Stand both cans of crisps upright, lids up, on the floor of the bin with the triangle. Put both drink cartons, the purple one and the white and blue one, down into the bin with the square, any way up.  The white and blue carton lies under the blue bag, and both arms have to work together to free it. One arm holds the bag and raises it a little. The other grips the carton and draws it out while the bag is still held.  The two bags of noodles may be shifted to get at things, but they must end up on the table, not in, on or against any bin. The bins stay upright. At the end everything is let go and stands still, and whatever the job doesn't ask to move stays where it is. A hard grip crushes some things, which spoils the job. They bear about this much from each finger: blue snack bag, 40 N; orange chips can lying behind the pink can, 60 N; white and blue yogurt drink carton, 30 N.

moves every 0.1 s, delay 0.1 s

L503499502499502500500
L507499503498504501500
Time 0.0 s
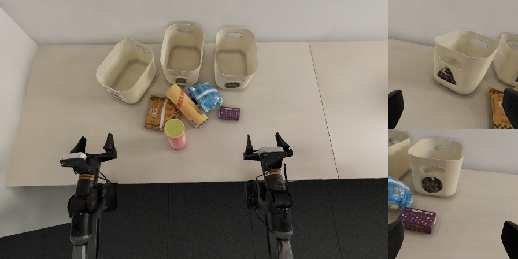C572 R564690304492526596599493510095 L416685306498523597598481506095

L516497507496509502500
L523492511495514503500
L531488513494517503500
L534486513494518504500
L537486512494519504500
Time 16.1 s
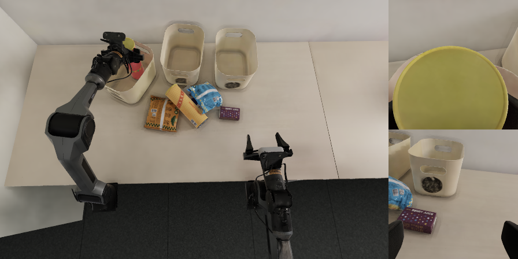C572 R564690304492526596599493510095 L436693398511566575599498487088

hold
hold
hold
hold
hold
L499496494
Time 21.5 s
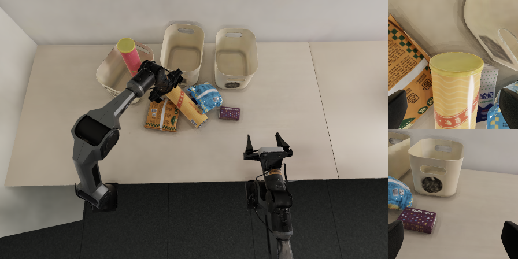C572 R564690304492526596599493510095 L479708356516596522572473564088

L509527509
L509522509502501498500
L507515508502501498500
L506511508502501498500
L506509507503501499500
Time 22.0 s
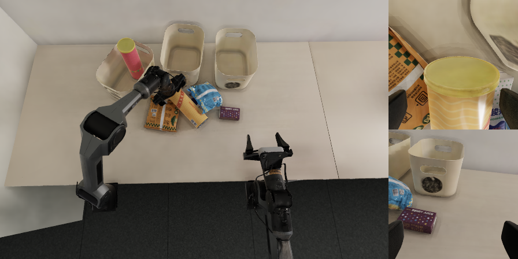C572 R564690304492526596599493510095 L481718358517596521572474564088

L505508507503501499500
L505507506503501499500
L505507506
L504507506
L504506506
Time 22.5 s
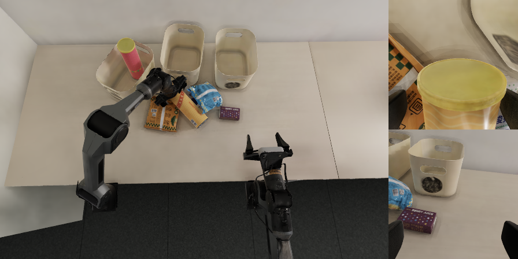C572 R564690304492526596599493510095 L482721358517596521572473564088

L503503505
L503502505
L503501504
L503501504
L503501504
L503501504
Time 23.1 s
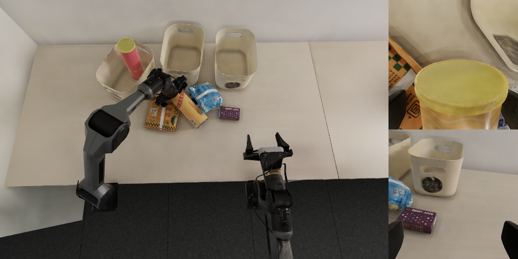C572 R564690304492526596599493510095 L483722359517596522572473564088

L502500503
L502500502
hold
hold
hold
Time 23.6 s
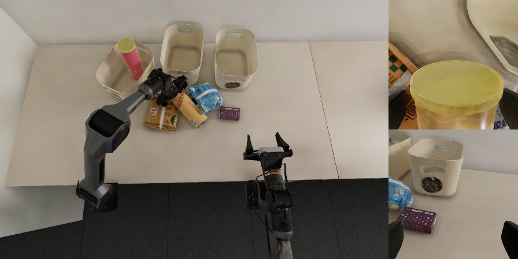C572 R564690304492526596599493510095 L483722360518596523572471563087

hold
L500499501500500499491
L500500501500500499491
L500500500500500500482
L499499501500499500482
L499498500500499500482
L499498500500499499482
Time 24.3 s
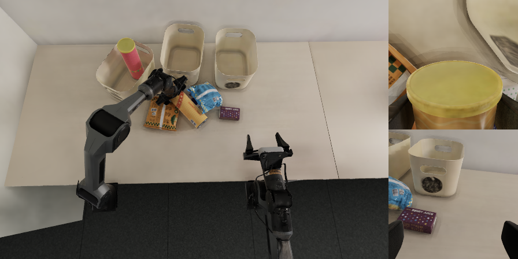C572 R564690304492526596599493510095 L483723360518596523573472563066

L499498500500500500491
L499498501500500500491
L499498501500500500491
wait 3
L498487497
L496475495
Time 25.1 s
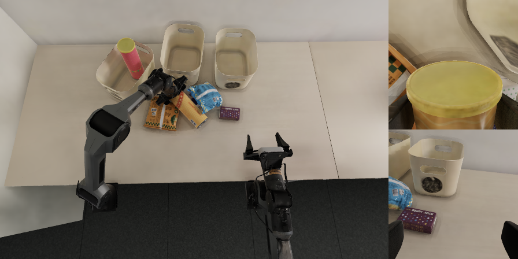C572 R564690304492526596599493510095 L483723360518596523573472563066

L491458495504503499490
L486445497508506499490
L481440501514510499490
L478442504517512499490
L477445505518514501490
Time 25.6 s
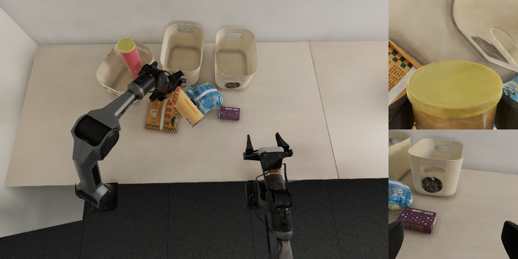C572 R564690304492526596599493510095 L477702358522592531579464551066

L477446508520514502490
L478445508521514503490
L478444508522514503490
L478444508523513504490
L477444507523512505490
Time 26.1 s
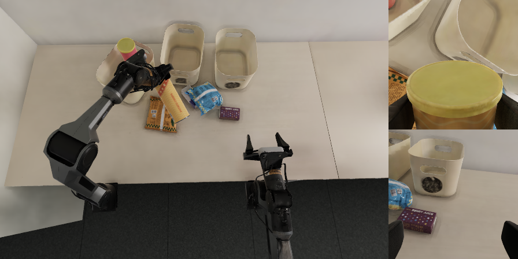C572 R564690304492526596599493510095 L469684361526584547587458527066

L481452506519510505490
L485461505516507505490
L491476504511504503490
L496485504507502501490
L498491503505501500490
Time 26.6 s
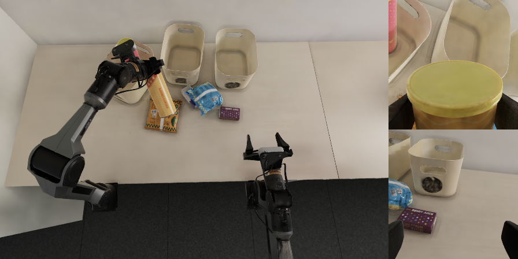C572 R564690304492526596599493510095 L464672362526577558591460511066

L498493503504500500490
L499493503504500499490
L499492503504500499490
L499493502503500499490
L499495501
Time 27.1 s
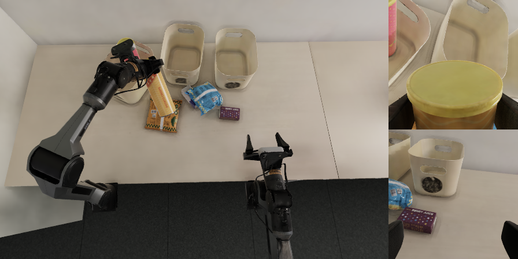C572 R564690304492526596599493510095 L464670363527575560591460510066

L500498501
hold
hold
hold
R499501502498499499479 L498498501502501500490
R498502504496498497479 L495496501505501501490
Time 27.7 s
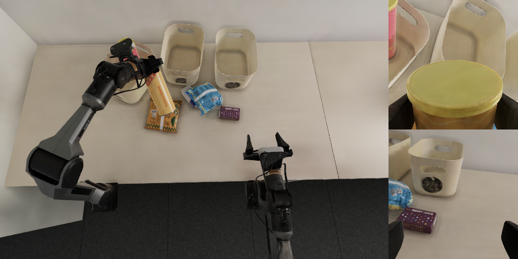C572 R564691304492528596599493510081 L463670363527575561591460509066

R496505510492496493489 L489489502511503502490
R495504515490494490500 L485484503516504502490
R493503519489491487500 L482479505520505504490
R492503521488490485500 L481477505523505505490
R491504521487488485500 L482476505523504505490
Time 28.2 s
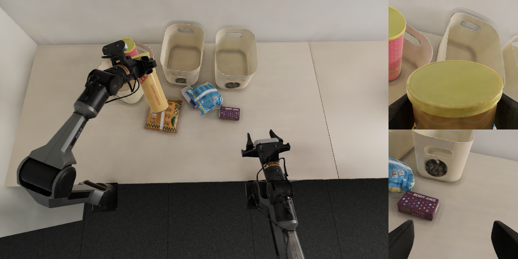C572 R563695308489545589597485519075 L457664365527562573593464496066

R491504521487488485500 L481476505524504506490
R490505521487487485500 L481475504523502507490
R490506521487487486500 L481475504524501508490
R489507520486486486500 L481474503524500508490
R489509519486486486500 L480474503524500509490
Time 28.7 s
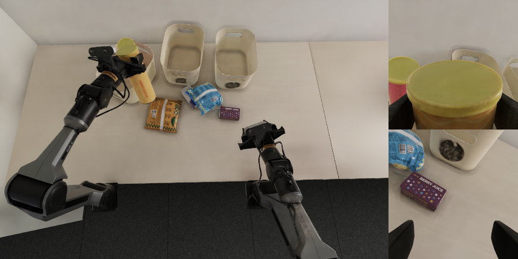C572 R560697316486564576588473539075 L449655367525539589596478483066

R488510517485486487500 L480475504523500509490
R488511516485487487500 L479476505523499510490
R489511516485486487500 L475481512519497509490
R489511516485485487500 L471486518516494508490
R489510514486486488500 L469496524510493504490
